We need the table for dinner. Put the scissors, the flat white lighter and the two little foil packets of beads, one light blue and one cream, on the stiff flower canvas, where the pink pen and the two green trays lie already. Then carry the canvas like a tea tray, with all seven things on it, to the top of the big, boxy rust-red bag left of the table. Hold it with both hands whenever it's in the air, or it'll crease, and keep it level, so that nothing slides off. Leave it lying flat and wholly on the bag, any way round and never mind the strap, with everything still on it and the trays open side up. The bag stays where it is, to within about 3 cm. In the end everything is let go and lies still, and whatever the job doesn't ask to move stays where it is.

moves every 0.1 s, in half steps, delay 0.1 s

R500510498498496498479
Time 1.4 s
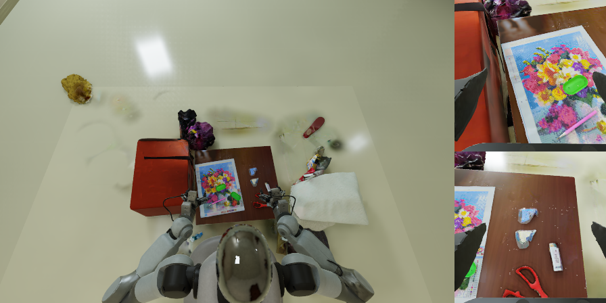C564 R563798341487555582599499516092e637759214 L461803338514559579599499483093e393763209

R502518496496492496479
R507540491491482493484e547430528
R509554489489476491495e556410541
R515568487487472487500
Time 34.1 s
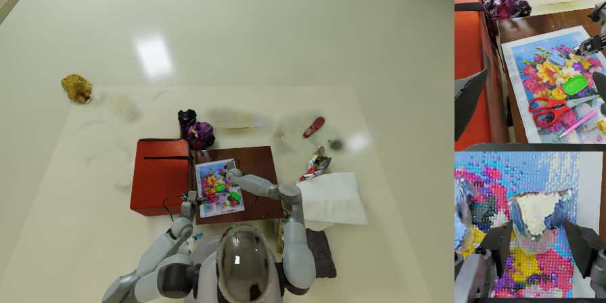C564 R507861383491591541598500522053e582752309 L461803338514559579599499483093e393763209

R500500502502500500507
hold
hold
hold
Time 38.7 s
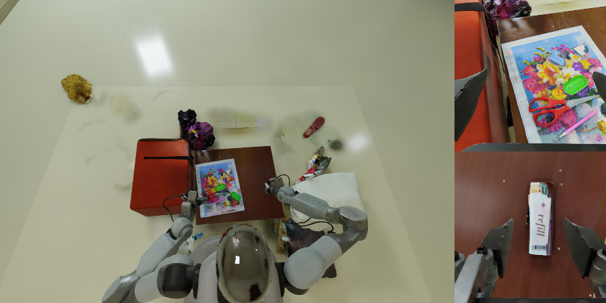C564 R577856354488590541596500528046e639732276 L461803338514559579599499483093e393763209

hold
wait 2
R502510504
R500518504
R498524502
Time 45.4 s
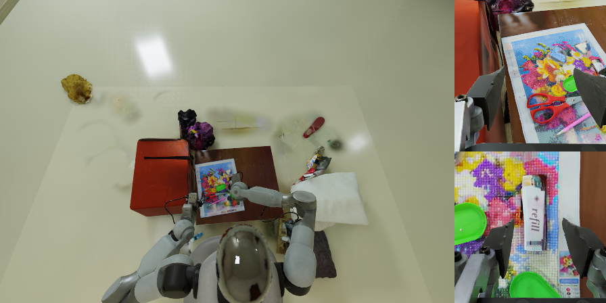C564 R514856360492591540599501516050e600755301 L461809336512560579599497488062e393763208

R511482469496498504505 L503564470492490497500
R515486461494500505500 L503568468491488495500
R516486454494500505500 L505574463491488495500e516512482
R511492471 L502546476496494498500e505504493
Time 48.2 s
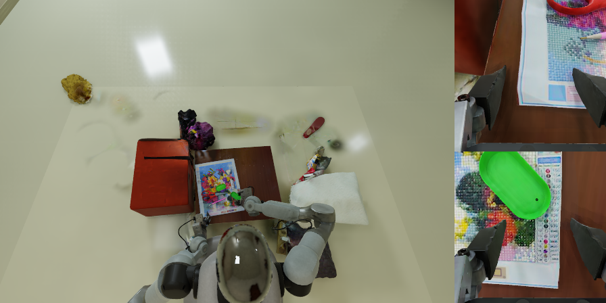C564 R525861332484594529598512517059e619757286 L464861314498571570598487516061e411775197

R502506498 L502510496
R504506498 L501510494
R504506498 L501510494
R504506498 L501510494
R504506498 L501510494
R504506498 L501510494
R504506498 L501510492
R495504484 L511506489
R483502471 L521504488
R465500469 L535502491
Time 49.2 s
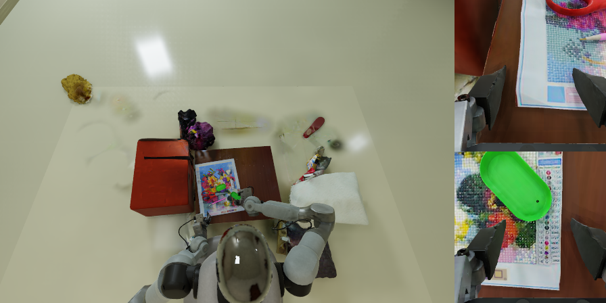C564 R525861332484594530598512516060e618757286 L464861314497571571598488516061e412776197

R454498476 L544500498
R466490481 L532494497
R470484475499498506500 L532486493499506494500
R470482459497502506500 L529486483501510494500
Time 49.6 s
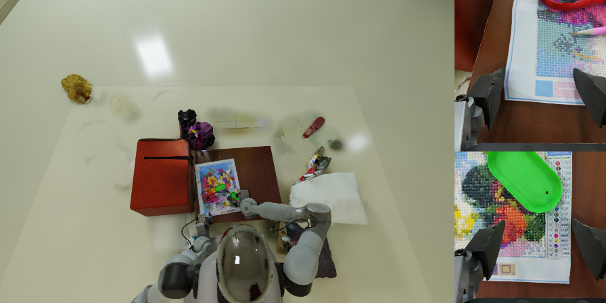C564 R523860330487594531599508515062e616759287 L466861313495572570598490517062e414777197

R471486448497504506500 L528486477501512494500
R472490434499506508500e506524473 L529490469499514494500
R477492428499506508500e507526467 L531490467499516494500
R477494418497508508500 L531492463501518494500
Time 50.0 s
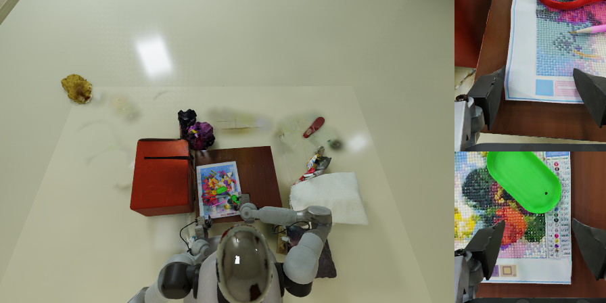C564 R524859322489594532599508508062e617761284 L466861308499572569599490512062e409773195

R475490422499510506500 L531492461501518492500
R473492418499510506500 L530492459499518494500
R473492420497508508500 L531492461499518494500
R473492424497508508500 L533492463501518494500
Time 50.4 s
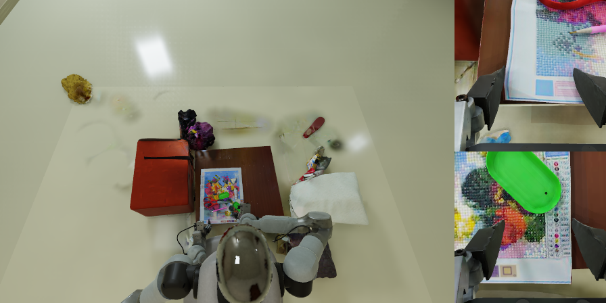C564 R525860310493594533600508498062e618765278 L467861301506572569600490502062e403766194

R473490428499508508500 L535492461501518492500
R472490438499506508500 L533492465499516492500
R469488449499504508500 L532490471499514494500
R471488464501502508500 L534490481499510494500
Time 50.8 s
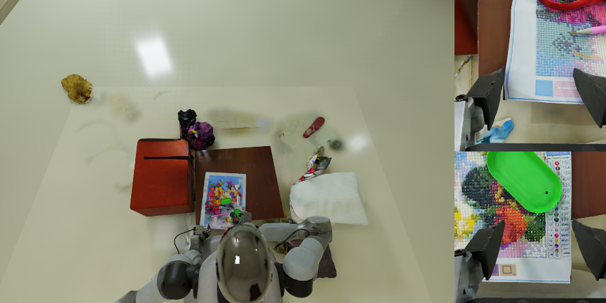C564 R526860298495594532599508490062e618769274 L467861296512572569599490493062e398761194

R469490473501500508500 L533492483499508492500
R488494481501498508500 L513496491499506492500
R503498486499496508500 L497500494499506492500
R507498489499496506500 L490502501
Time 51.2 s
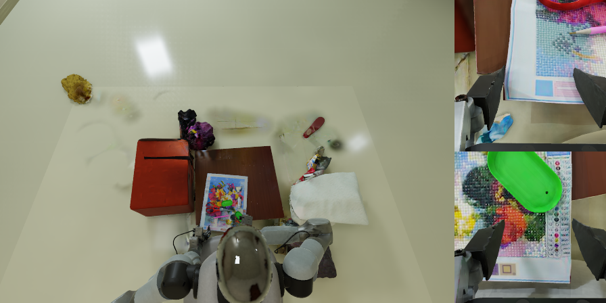C564 R526860295494594533599510488062e619769272 L467861294516572568599488489063e396758195

R513492491 L484494501
R519486492 L478488500
R514470495 L486470501
R506458497 L494458501
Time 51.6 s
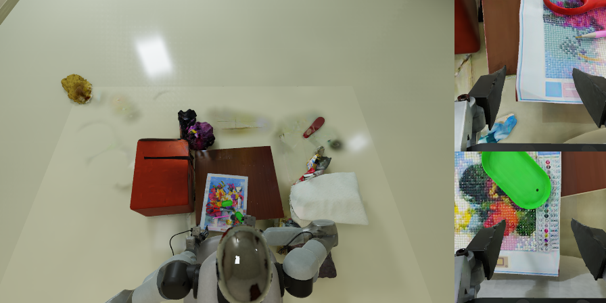C564 R529858293492594532599512489060e623766270 L464859294518572567598487488061e393755196

R500470500 L500470500
R500488502 L502490500
hold
hold
